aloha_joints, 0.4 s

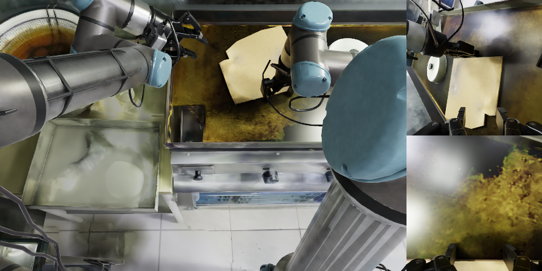R joints 83 -66 112 -136 -90 -22, 555 -237 176, 0 0 -100, -27 96 0, 67. L joints 68 -61 103 -163 -131 -54, 621 11 318, 11 -74 -66, -31 60 -73, 46. Camera 79 -2 926, 41 0 -91, 0 -100 0
[1.190, -1.058, 1.799, -2.839, -2.278, -0.947, 0.53, 1.453, -1.152, 1.960, -2.380, -1.571, -0.388, 0.76]

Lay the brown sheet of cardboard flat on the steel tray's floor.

[1.184, -0.956, 1.901, -3.213, -2.446, -1.152, 0.53, 1.453, -1.147, 1.955, -2.379, -1.571, -0.388, 0.77]
